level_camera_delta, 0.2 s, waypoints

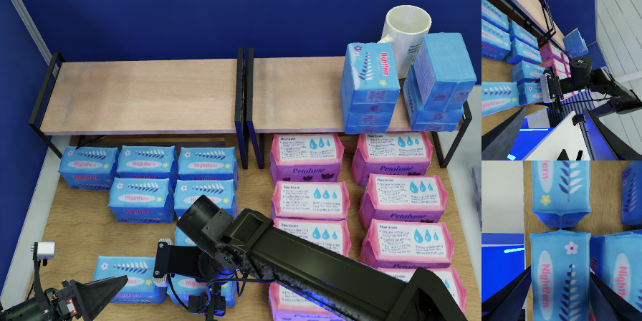R -118 789 264, -41 91 4, 5 -2 100, 73. L -223 643 215, 80 26 54, 46 -84 -28, 88. Camera 859, -5 83 55, 100 6 0

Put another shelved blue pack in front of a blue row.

R501499498500499500500 L499499498448483465501
